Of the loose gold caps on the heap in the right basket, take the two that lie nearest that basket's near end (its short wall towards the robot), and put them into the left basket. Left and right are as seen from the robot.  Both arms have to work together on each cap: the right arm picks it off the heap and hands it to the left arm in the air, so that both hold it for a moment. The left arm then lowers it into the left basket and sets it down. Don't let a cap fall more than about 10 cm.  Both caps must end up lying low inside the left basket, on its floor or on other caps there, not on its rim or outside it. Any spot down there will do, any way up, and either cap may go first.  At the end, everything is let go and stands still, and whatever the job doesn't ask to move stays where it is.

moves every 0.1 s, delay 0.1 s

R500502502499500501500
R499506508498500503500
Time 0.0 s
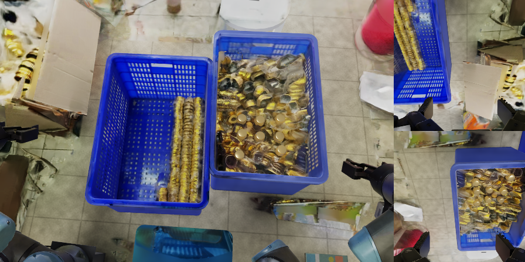C571 R606710298506586550401499512088 L378709324506587549401501511088

R498513517495500507500
R496522527492501510500
R492531535489501513500
R486541542486501514500
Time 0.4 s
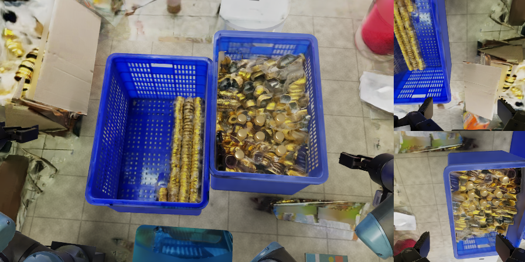C571 R605717307496591542402489514088 L378709324506587549401501511088

R479550548483501514500
R470562552479501513500
R460571552477502511500
R450580549476501509500
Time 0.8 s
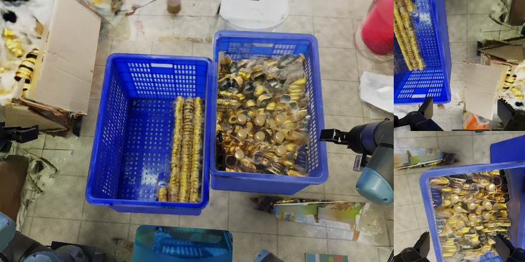C571 R594739325481596518405477519088 L378709324506587549401501511088

R441586544475501505500
R434591536475500502500
R430593526475501499500
R430591516477500497500
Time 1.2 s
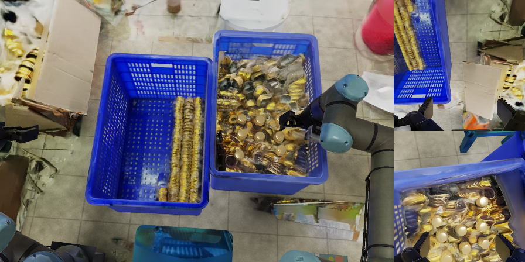C571 R571771338477596487406481527088 L378709324506587549401501511088

R434586507479500495500
R441577500482499493500
R451565494486499493500
R463549493490498494500
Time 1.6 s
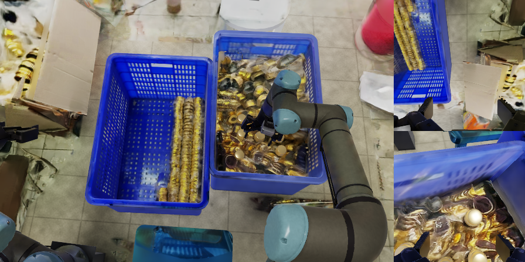C571 R549800338485592464405496530088 L378709324506587549401501511088

R477530495494499497500
R490513498
R498503499
R499501500
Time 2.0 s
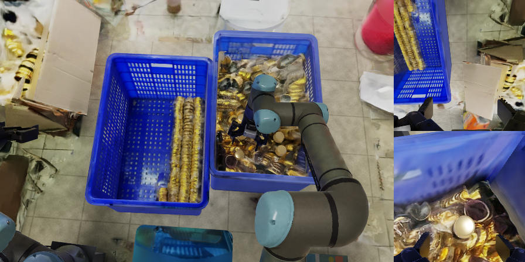C571 R543808337488591459404500529088 L378709324506587549401501511088

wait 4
R497511496
R493531487
R491540482
R494526488
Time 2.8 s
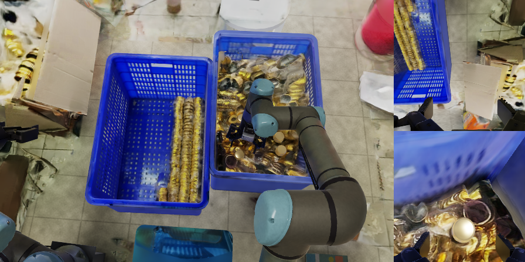C571 R541817333488591460404500529088 L378709324506587549401501511088

R498508496
hold
hold
hold
R500501499500500500475
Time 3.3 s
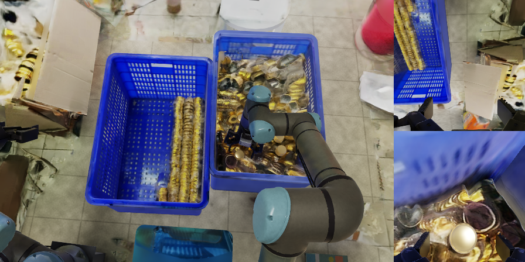C571 R540819332488591460404500529088 L378709324506587549401501511088

R500502499500500500475
R500502499500500500475
R499502499500500500491
R499502498
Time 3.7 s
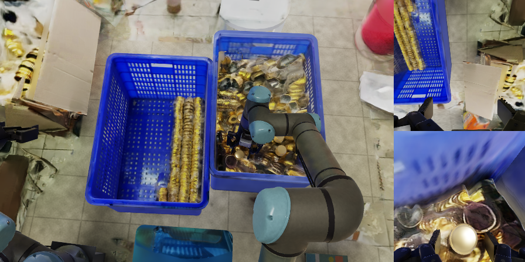C571 R540819332488591459404500529063 L378709324506587549401501511088

R499503498
R500503499
R500503499
R500503499
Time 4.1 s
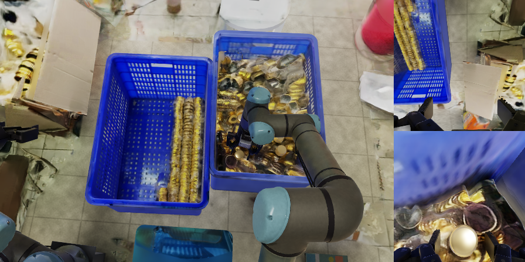C571 R540820332488591460404500529063 L378709324506587549401501511088

R500503499
R499502499
R499502499
hold
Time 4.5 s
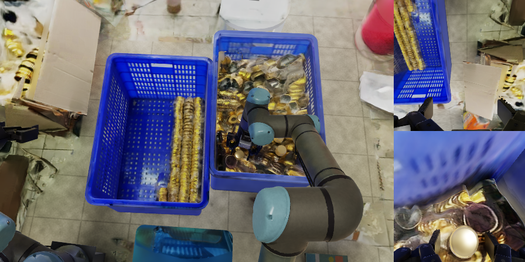C571 R540821331488591459404500529063 L378709324506587549401501511088

hold
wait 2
R500500500500500500460
R500500500500500500460
R500500500500500500460
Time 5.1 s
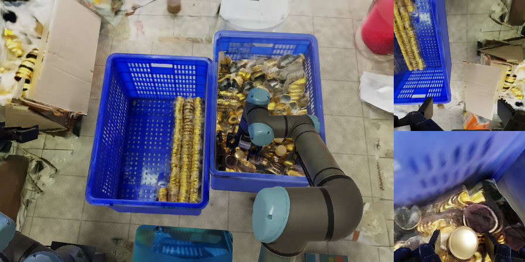C571 R539821331487591460404499529047 L378709324506587549401501511088

R502500499500500499460
R502499499500500499460
R501499500500500499460
R501487503502498502460
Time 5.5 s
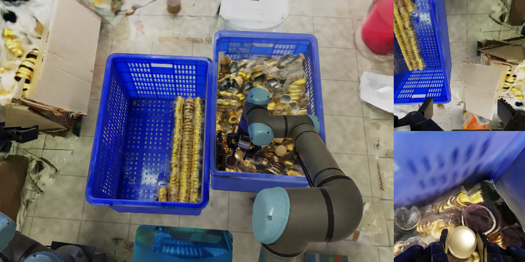C571 R540820331488591460404500529042 L378709324506587549401501511088

R501476506504496504490
R500468508508492509490
R499469508510489511490
R497470509513488514490
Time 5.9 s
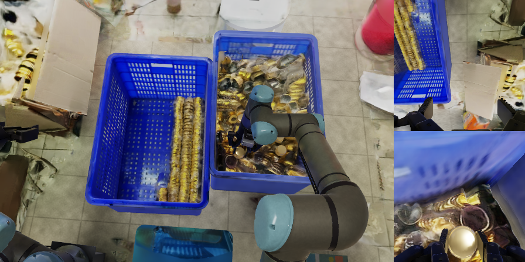C571 R539811333482592465403489520042 L378709324506587549401501511088

R496470510513488513490
R494471510513488513490
R493471510512488513490
R491472510512488514490
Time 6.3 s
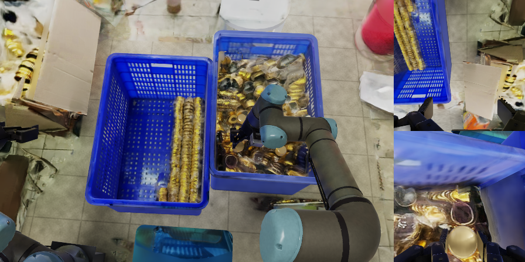C571 R537801337471593476404470502042 L378709324506587549401501511088

R490472510513488514490
R488473510513488513490
R488474511513488513490
R486475511512488513490
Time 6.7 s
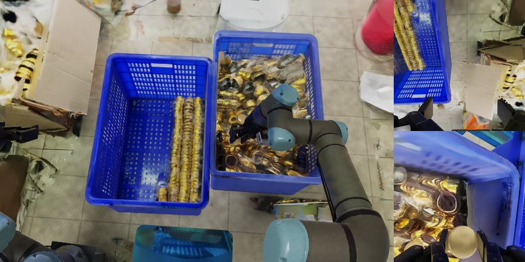C571 R532792340458589485412455482042 L378709324506587549401501511088

R486475511513488513490
R484475511513488513490
R484475511513488513490
R484475511512488513490
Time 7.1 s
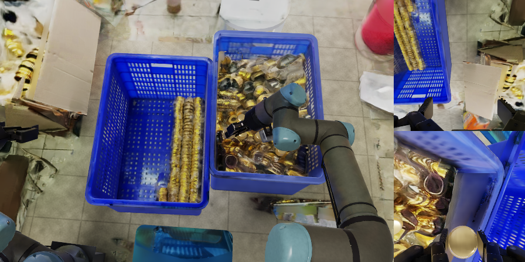C571 R526784344444583491425446461042 L378709324506587549401501511088

R484475511512488513490
R484475511513488514490
R484476511513488514490
R484477511512488513490
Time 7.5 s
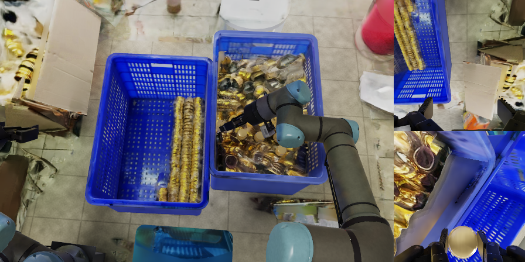C571 R520775348432573494443441442042 L378709324506587549401501511088

R484477511512488513490
R484477511512488513490
R484476510512488514490
R484476511512488513490
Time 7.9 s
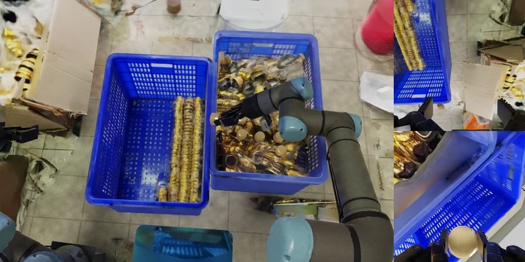C571 R514766352421561492463443426042 L378709324506587549401501511088

R484477510513488513490
R484477511513488513490
R483477510512488514490
R483477510512488513490
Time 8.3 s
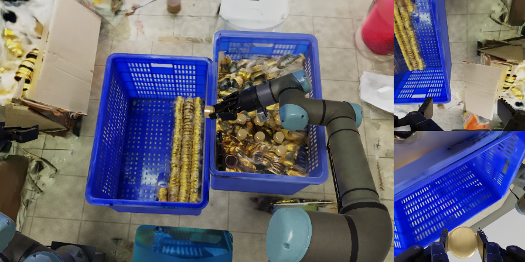C571 R507758355413548488485451414042 L378709324506587549401501511088

R484477510512488513490
R484477510513488513490
R484477510513488514490
R485479508511489512490
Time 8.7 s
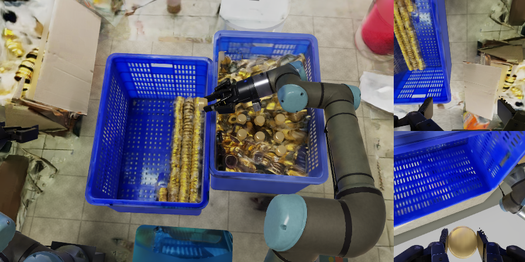C571 R501749359408535481506465407042 L378709324506587549401501511088

R487481508510490511490
R492489505506494506490
R497496502503498503490
R500500500
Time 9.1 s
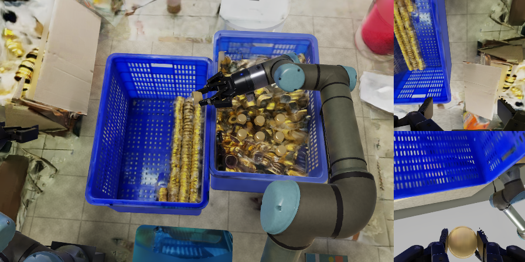C571 R498745361407528475517474405042 L378709324506587549401501511088

hold
R500497500
R500498500
hold
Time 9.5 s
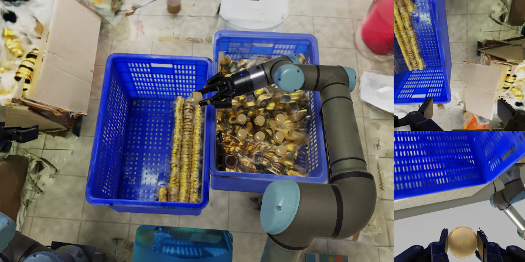C571 R498745361407528475517474405042 L378709324506587549401501511088

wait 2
L502500502
L507500506500499497500
L516499514501498494500
L525498521502497491500
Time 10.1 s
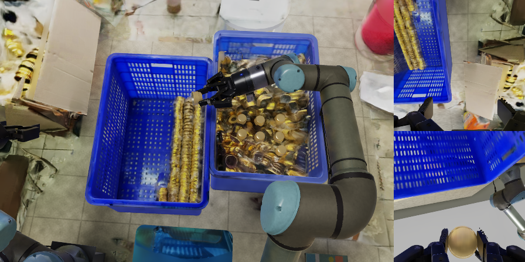C571 R498745361407528476517474405042 L381709326508586550401504510088

L533498528502497489500
L541499534501497486500
L548500538501496484500
L554500541501495482500
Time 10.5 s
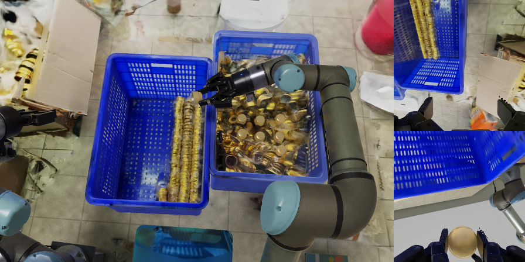C571 R498745361407528476517474405042 L394708338520583552402520506088

L559501543501496480500
L563503544499496478500
L566503543499497477500
L569504541498497476500
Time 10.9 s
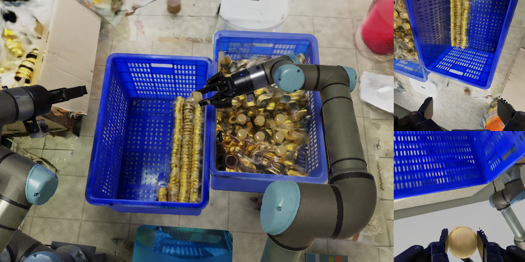C571 R498745361407528476517474405042 L417709354538575554411546500088

L570507538497498475500
L571510534495499475500
L570512530494501475500
L568514525494502475500
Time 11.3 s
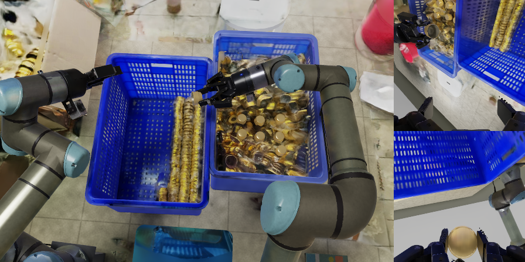C571 R498745361407528476517474405042 L442712368560561552430571496088

L565516519493503476500
L561519512492504477500
L557522506491505478500
L552524501491506479500
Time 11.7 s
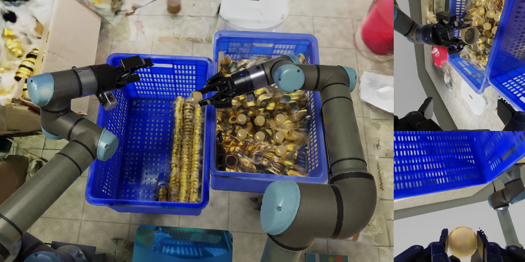C571 R498745361407528476517474405042 L465719373578545544454589492088

L548525495490507481500
L542527491490508483500
L536527487490508485500
L531528484491508486500
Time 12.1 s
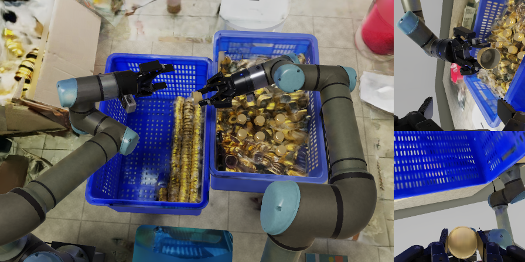C571 R498745361407528476517474405042 L481728371590530532474595484088

L526527482492508488500
L521526481493508490500
L517523482494507492500
L513520483494506493500
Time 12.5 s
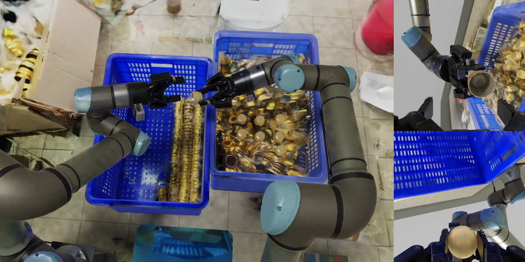C571 R498745361407528476517474405042 L489738364596519520486596477088

L510517486495505494500
L507513489496504496500
L504508493498503498500
L502503497
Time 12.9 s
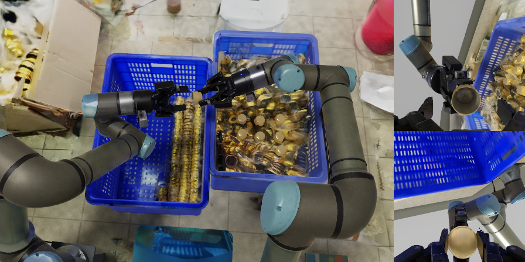C571 R498745361407528476517474405042 L492743360598514514490596472088

hold
hold
hold
hold
R497499499 L500500500500500500480
